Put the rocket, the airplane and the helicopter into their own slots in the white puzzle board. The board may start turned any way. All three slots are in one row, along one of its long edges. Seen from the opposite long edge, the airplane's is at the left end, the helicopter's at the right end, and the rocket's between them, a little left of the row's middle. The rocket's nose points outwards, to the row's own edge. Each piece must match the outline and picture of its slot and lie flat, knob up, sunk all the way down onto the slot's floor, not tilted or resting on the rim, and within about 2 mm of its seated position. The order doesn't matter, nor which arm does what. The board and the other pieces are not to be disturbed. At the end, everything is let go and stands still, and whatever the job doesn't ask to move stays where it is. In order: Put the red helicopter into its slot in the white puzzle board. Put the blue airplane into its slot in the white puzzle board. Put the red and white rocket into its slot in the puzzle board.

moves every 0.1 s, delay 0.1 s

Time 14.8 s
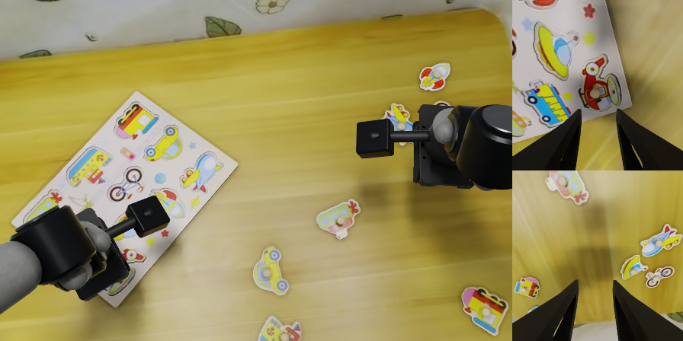C572 R558689316501600498509501600035e611604262 L447704284502600499552498414035e414601230

R498511529500507501500 L478469500502511501500
R497513528500507501500e484514518 L476477499502510501500
R498515531500508500500e482515519 L476485497501512501500
R497513530500507500500 L477490494500511501500
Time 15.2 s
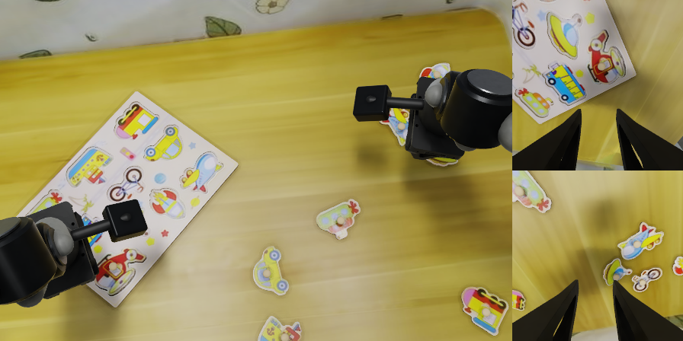C572 R558695327500600497520503598035e605610268 L440695283501600501537500407035e414590223

R494512529501507501500 L485493498500506501500
R496515523500508501500 L493496500
R497517517500507500500 L498498500
R497511509500504500500
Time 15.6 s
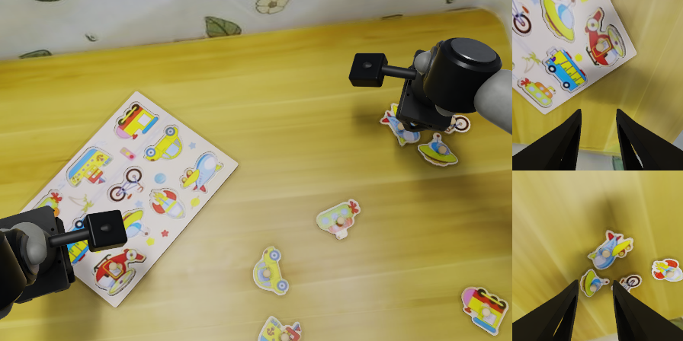C572 R558699339500600499530501595035e599615274 L435693282500600500530500405035e415586219

R497510506500504500500
R500510507501506500500
R501512507501506500500
R499511504500505500500
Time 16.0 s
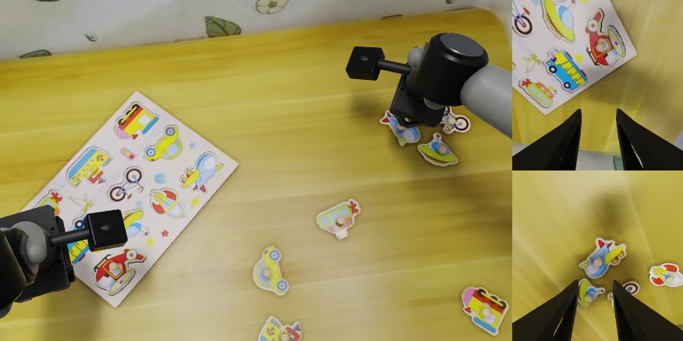C572 R557703342499600500536501593035e596619276 L435693282500600500530500405035e415586219

R499507503500503500500
R499505502
R500505502
R500507501
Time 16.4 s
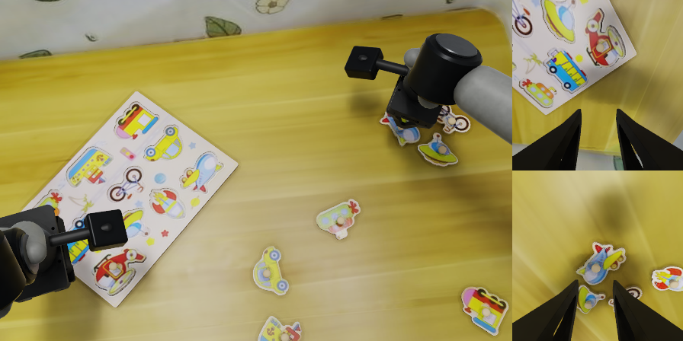C572 R557705342499600499540501592035e594622276 L435693282500600500530500404035e415586219

R499507501
R499506501
R499505502
R500503502
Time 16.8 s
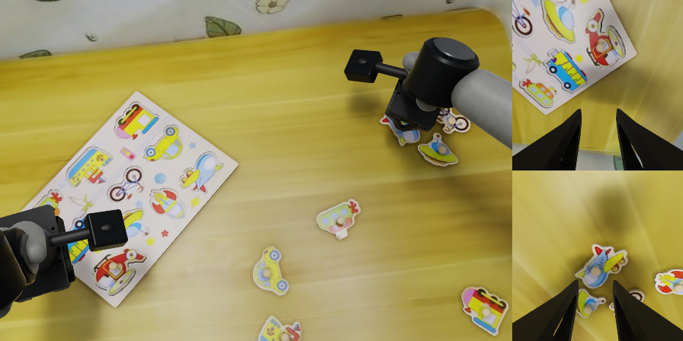C572 R557708342499600499540501592035e594623276 L435693282500600500530500404035e415586219

R499502501
hold
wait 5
R499505499500500500493
R500509498500500500493
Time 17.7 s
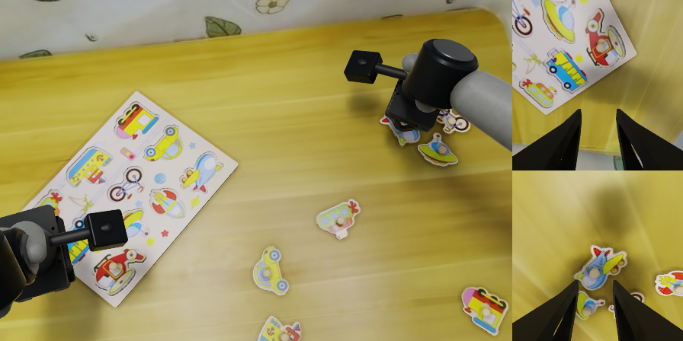C572 R557708343500600500540501592034e594624276 L435693282500600500530500404035e415586219

R501510497500500500495
R502509498
R501507500
R501506500
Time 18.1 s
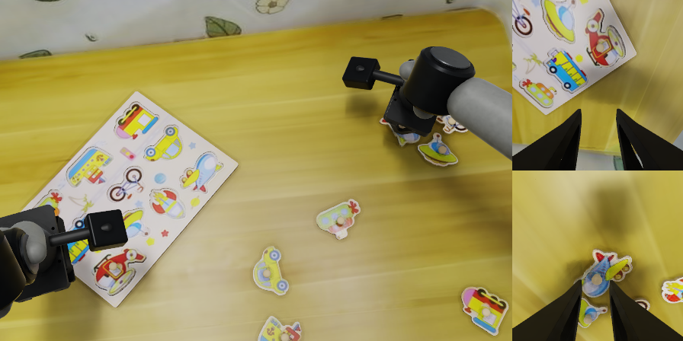C572 R557712342499600500540500592028e594626276 L435693282500600500530500404035e415586219

R500506500
R501505500
R501505500499501500493
R501505500499500500493
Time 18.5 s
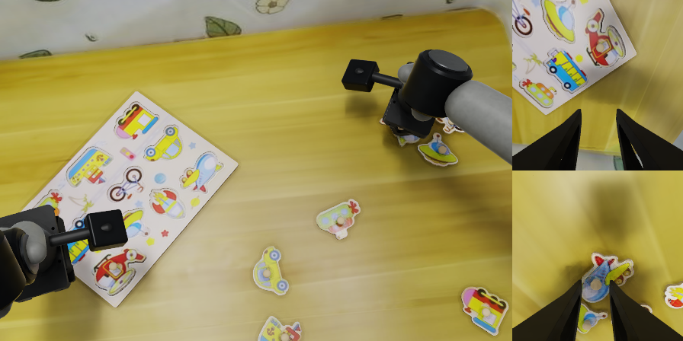C572 R557714342499600500540500592027e593627276 L435693282500600500530500404035e415586219

R500504500
R500502499500500500479
R500501498500501500479
R501501498500501500490
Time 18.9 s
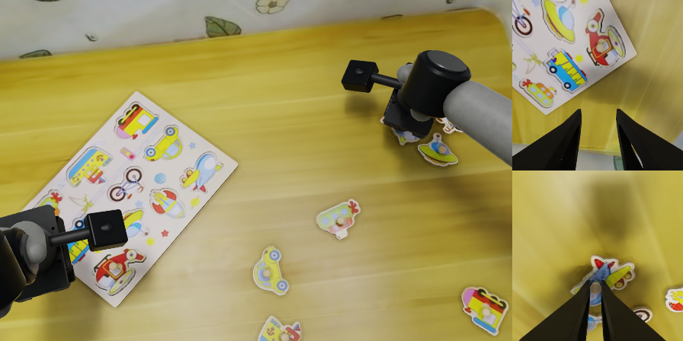C572 R557715342499600500540500592011e592628276 L435693282500600500530500404035e415586219

R501501498499500500490
R502501498499500499490
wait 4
R500492499
R500483499
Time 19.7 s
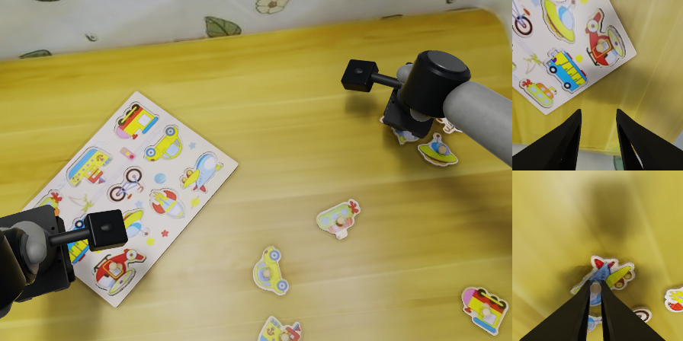C572 R557715342500600500540500592011e593627276 L435693282500600500530500404035e415586219

R493480499500491501490
R489480499501484501490
R481485495501480500490
R475486494501480500490
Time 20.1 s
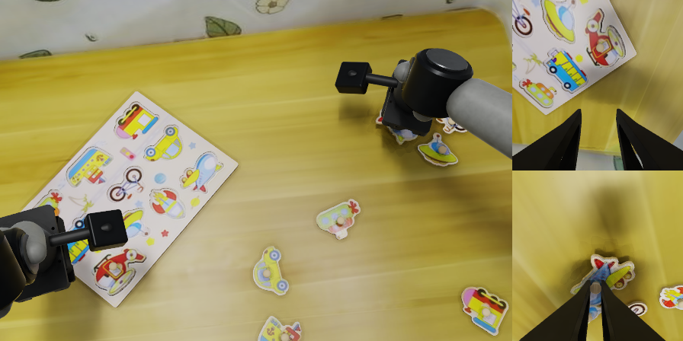C572 R554709340499600499527501596011e594623276 L435693282500600500530500404035e415586219

R471487494501480500490
R471488495501480500490
R469490494501479500490
R465491493501479501490
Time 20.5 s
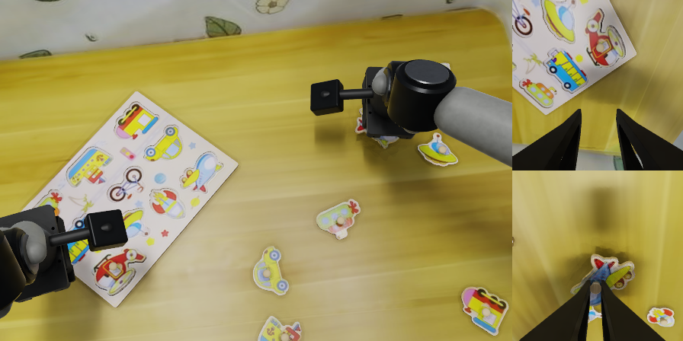C572 R545706337501600499501501600011e593618277 L435693282500600500530500404035e415586219

R464492492501479501490
R466493492501479501490
R466494492500479501490
R466494492500479501490
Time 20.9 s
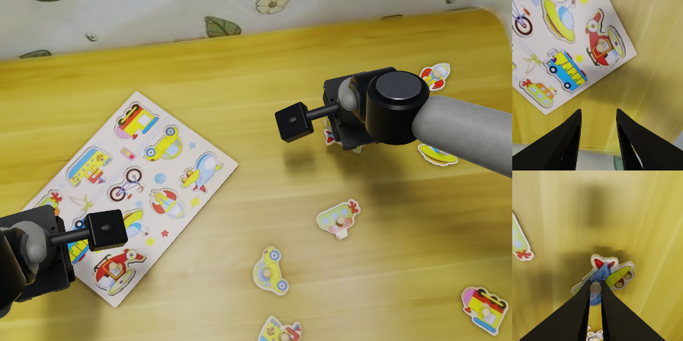C572 R532704333500600499472501596011e590616279 L435693282500600500530500404035e415586219

R465495492501479500490
R467497491501479500490
R467498491500479500490
R468497492500479500490
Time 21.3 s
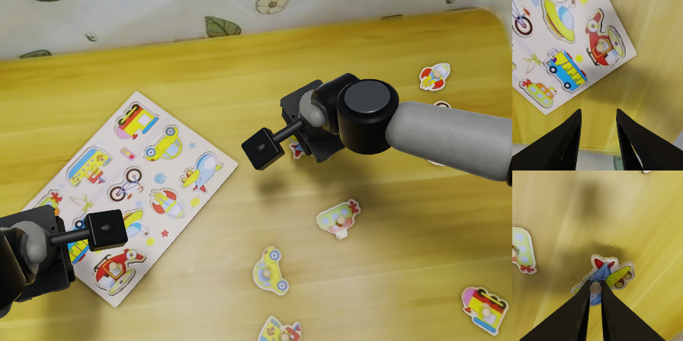C572 R520704329500600499446501584011e586616281 L435693282500600500530500404035e415586219

R467498492500479500490
R466498491500479501490
R467499491501480501490
R467500491501480500490
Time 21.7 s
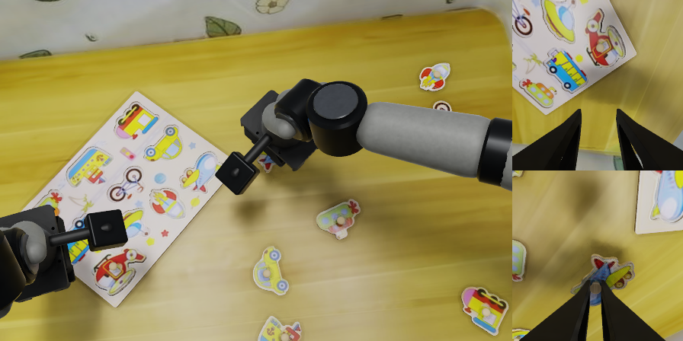C572 R508704325500600499425501566011e579616284 L435693282500600500530500404035e415586219

R467501491500479500490
R466501491500479500490
R467501491500479500490
R468502490500480500490
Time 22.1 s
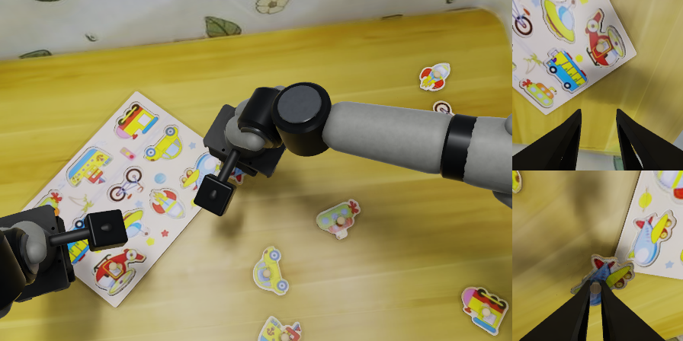C572 R496704322500600499409501542011e572618286 L435693282500600500530500404035e415586219

R479501493500487500490
R482503494500488501490
R483505495500485500490
R484504496500487500490
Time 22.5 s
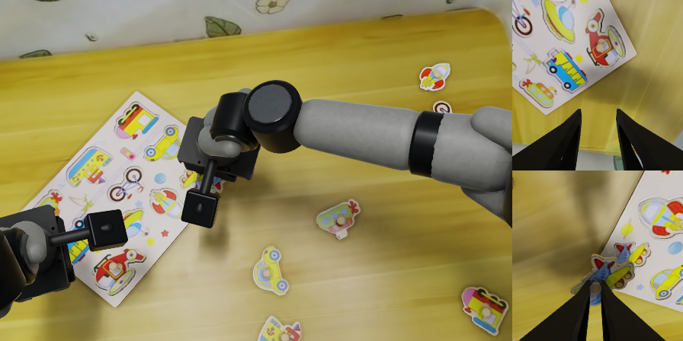C572 R488705320501600500403501523011e565619287 L435693282500600500530500404035e415586219

R482503494500487501490
R485504496500486501490
R488505498500487501490
R491504499500493502490
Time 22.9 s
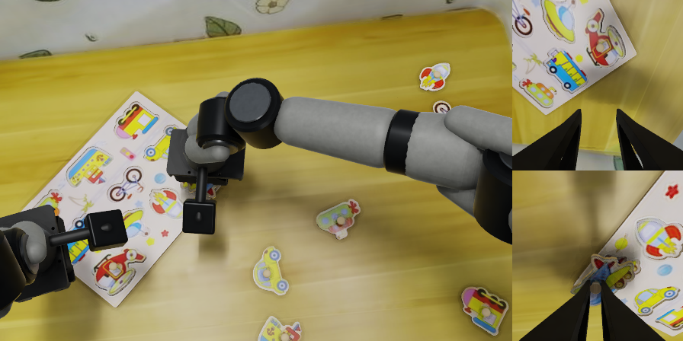C572 R484708319503600501400503504011e559620287 L435693282500600500530500404035e415586219

R492503500500498502490
R495504501
R495504501
R494503501
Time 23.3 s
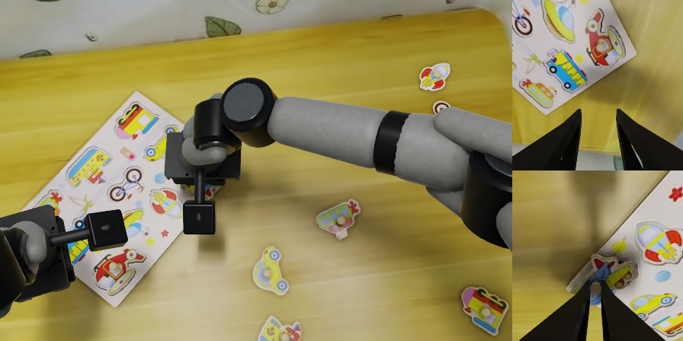C572 R483710319503600501400503501011e557621287 L435693282500600500530500404035e415586219

R494503501
R495502500
R495500499
R496498499
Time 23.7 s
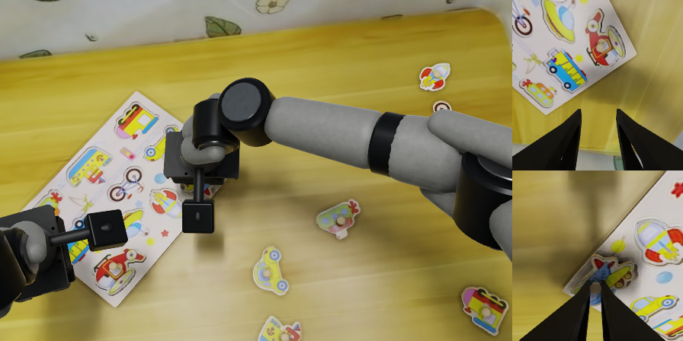C572 R482711320503600501400503501011e555622287 L435693282500600500530500404035e415586219

R496498499
R496499499
R497499499
R497499499
R498499499
hold
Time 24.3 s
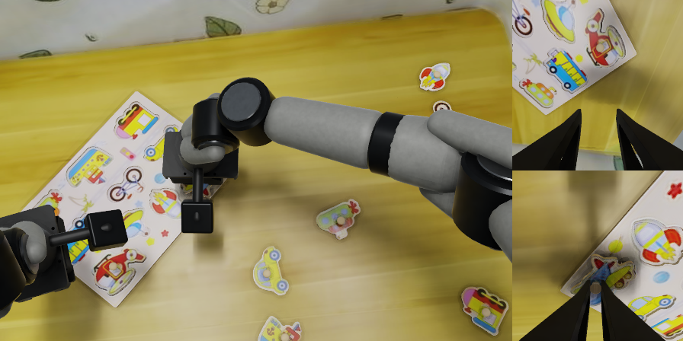C572 R482711320502600501400502501011e555622287 L435693282500600500530500404035e415586219

hold
R498501501
R498502503
R498503504
R499504504
R498504503
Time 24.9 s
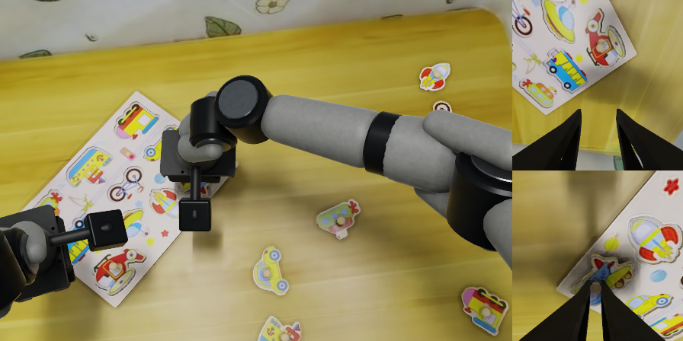C572 R481712321501600501400501500011e554622287 L435693282500600500530500404035e415586219

R498503502
R499501501
hold
hold
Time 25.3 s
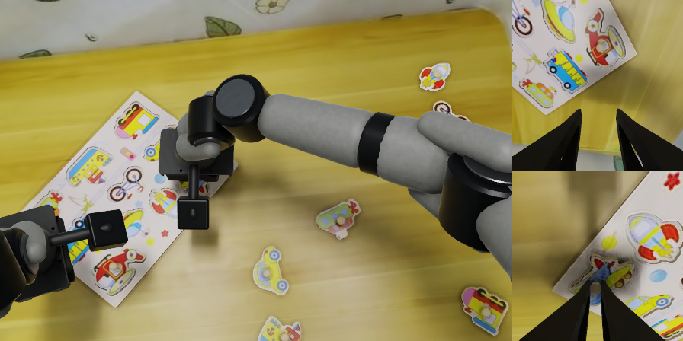C572 R480713321501600501400501500011e552623287 L435693282500600500530500404035e415586219

hold
R501501502
R502501502
R501501501
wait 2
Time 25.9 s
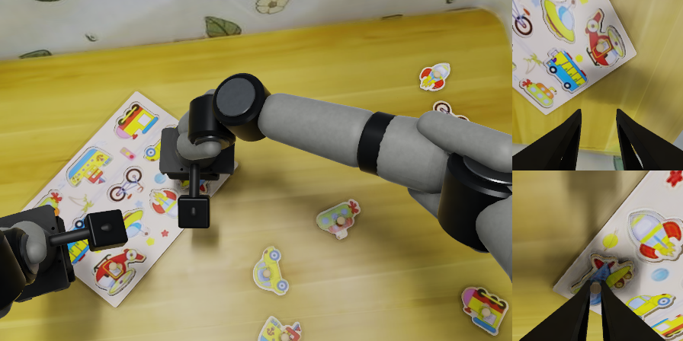C572 R480713322501600501400501501011e552623287 L435693282500600500530500404035e415586219

hold
R501502501
R500502501
R499503501
R498502501
R498502500
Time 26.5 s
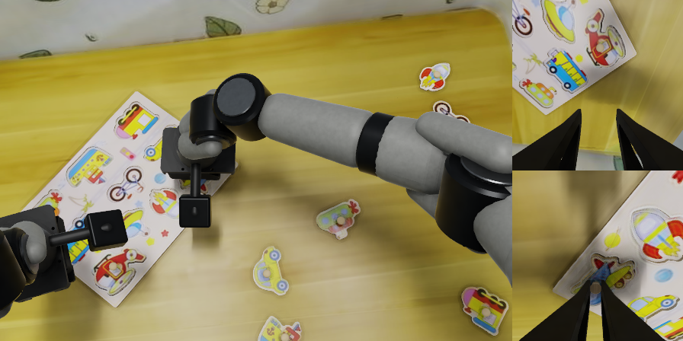C572 R480714322501600501400501501011e552623287 L435693282500600500530500404035e415586219

R499503500
R499502500
hold
hold
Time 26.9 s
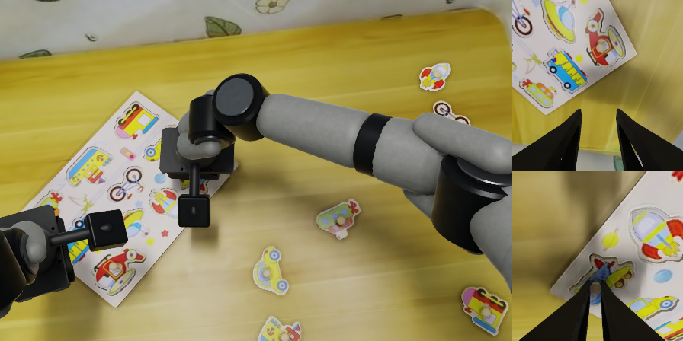C572 R480714322501600501400501501011e551624287 L435693282500600500530500404035e415586219

hold
R500501499499500500514 L496500512
R500501499499500500511 L492500523
R500494499500500500525 L490500534
R500485500500500500516 L493501535
